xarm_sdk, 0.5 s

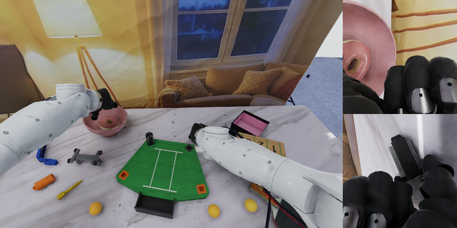R 630 -157 25, 37 -60 -71, -85 -53 0, 47, tips -65 -103 192, -54 -161 206, -50 -116 104, -25 -109 113, -14 -106 107. L 699 325 161, 32 56 -76, 87 -49 0, 85, tips -54 87 212, -40 192 217, -23 116 122, -2 110 119, 11 106 111. Camera 164 -9 619, 72 1 -69, 0 -100 -2
right.set_servo_cartesian([629.8, -157.0, 24.6, 179.9, -44.9, -58.0])
right.set_gripper_position(421)
right.move_thumb(-64.7, -102.8, 192.1)
right.move_index(-53.7, -161.5, 205.8)
right.move_middle(-49.9, -116.0, 103.8)
right.move_ring(-25.5, -108.8, 112.8)
right.move_little(-14.1, -106.5, 107.4)
left.set_servo_cartesian([699.1, 325.2, 160.8, 179.8, -40.2, 60.6])
left.set_gripper_position(765)
left.move_thumb(-53.9, 87.3, 212.4)
left.move_index(-40.2, 192.3, 217.5)
left.move_middle(-23.3, 116.4, 121.8)
left.move_ring(-2.4, 109.5, 119.3)
left.move_little(11.2, 106.1, 111.4)

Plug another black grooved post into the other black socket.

right.set_servo_cartesian([629.3, -156.8, 23.0, 179.7, -45.2, -57.8])
right.set_gripper_position(58)
right.move_thumb(-56.6, -109.8, 191.1)
right.move_index(-45.5, -148.8, 201.1)
left.set_servo_cartesian([699.2, 325.1, 160.8, 179.7, -40.2, 60.6])
left.set_gripper_position(780)
left.move_thumb(-53.4, 87.4, 212.5)
left.move_index(-40.0, 192.2, 217.5)
